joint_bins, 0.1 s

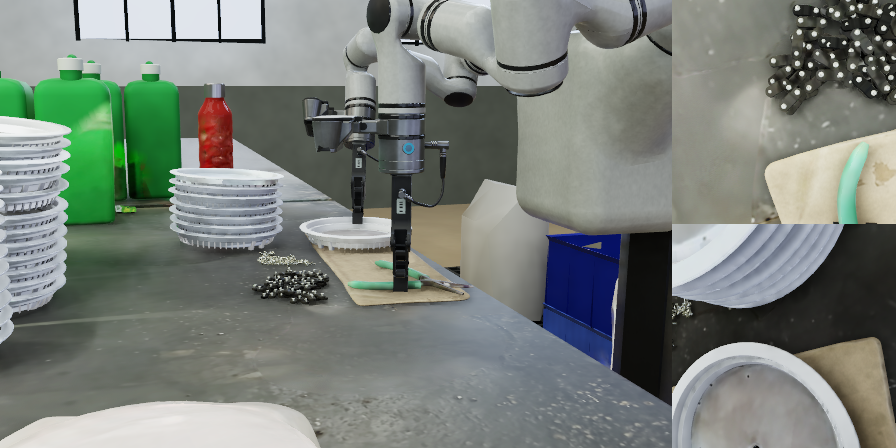R joints 3 73 -78 -96 -94 -97 203, 256 -322 28, 13 39 -91, -26 -87 -41, 13. L joints -71 -100 119 84 112 103 -231, 303 65 18, -1 0 -100, -34 -94 1, 16. Camera 590 927 253, -23 -96 -18, -97 23 0

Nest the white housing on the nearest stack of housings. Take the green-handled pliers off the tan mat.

128 128 128 128 128 128 128 0 128 128 128 128 128 128 128 0
